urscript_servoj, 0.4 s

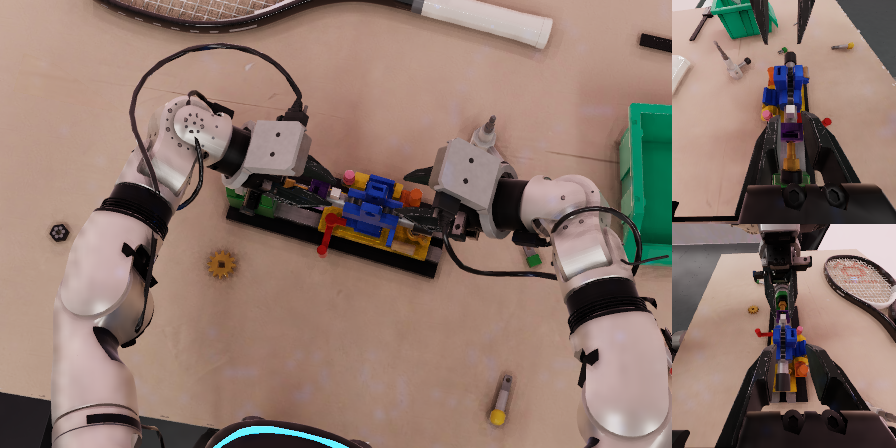R joints -83 -50 84 37 67 -3 61, 355 -35 127, 7 85 -52, 100 -7 2, 32. L joints -72 37 -58 59 -41 -11 -79, 352 53 95, -1 -85 -52, -100 3 -3, 22. Camera 81 -19 936, 27 6 -96, 22 -98 0
servoj([-1.4441, -0.8673, 1.4728, 0.6499, 1.1705, -0.0536, 1.0560]) # right
rq_move(154) # right
servoj([-1.2583, 0.6447, -1.0159, 1.0329, -0.7124, -0.1917, -1.3778]) # left
rq_move(188) # left

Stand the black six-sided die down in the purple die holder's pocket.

rq_move(152) # right
servoj([-1.2759, 0.6885, -0.9952, 1.0640, -0.7305, -0.2100, -1.4546]) # left
rq_move(186) # left
